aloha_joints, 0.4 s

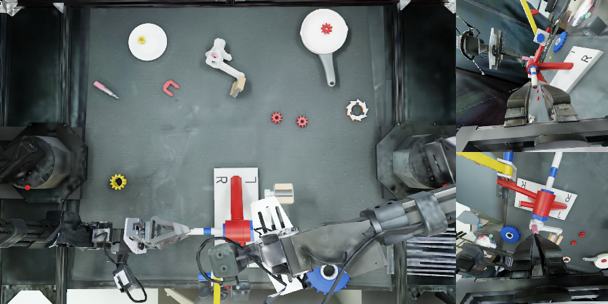R joints 17 8 -6 7 83 2, -151 -81 207, -13 3 -99, 96 27 -12, 0. L joints -46 14 57 -50 -79 81, -149 93 144, 2 -100 1, -40 -2 -92, 14. Camera -21 -3 832, 6 1 -100, 0 -100 -1
[-0.808, 0.239, 0.997, -0.865, -1.381, 1.413, 0.23, 0.295, 0.141, -0.113, 0.122, 1.448, 0.032, 0.00]

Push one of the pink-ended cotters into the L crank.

[-0.807, 0.239, 0.997, -0.863, -1.382, 1.413, 0.14, 0.297, 0.158, -0.072, 0.121, 1.430, 0.027, 0.00]
